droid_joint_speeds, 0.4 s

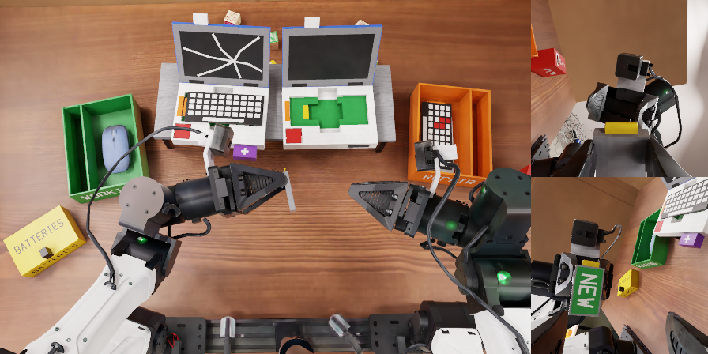R joints -2 39 31 -17 -66 44, 202 -103 278, 41 89 -17, 30 -31 -90, 62. L joints -20 63 21 50 59 -89, 217 16 283, 18 -98 8, -16 5 99, 33. Camera 24 27 902, 31 1 -95, -2 -100 -2

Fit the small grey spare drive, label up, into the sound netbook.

[0.15, 0.05, -0.17, 0.64, -0.04, 0.51, 0.35, 0.00, 0.00, 0.00, 0.00, 0.00, 0.01, 1.00]
